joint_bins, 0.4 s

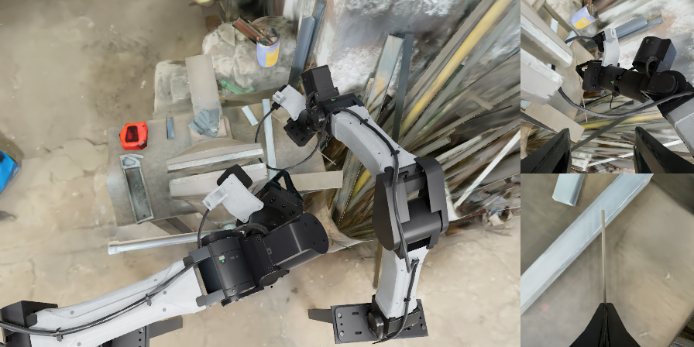R joints 14 122 93 -38 -12 -29, 471 -152 48, 31 30 -90, 71 -70 1, 1. L joints -72 100 95 -42 -46 -100, 251 -76 272, 83 -23 -51, 31 -57 76, 45. Camera 53 -16 885, 34 -5 -94, -7 -100 3

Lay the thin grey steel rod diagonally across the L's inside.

128 129 129 126 128 128 0 128 128 128 128 128 128 120
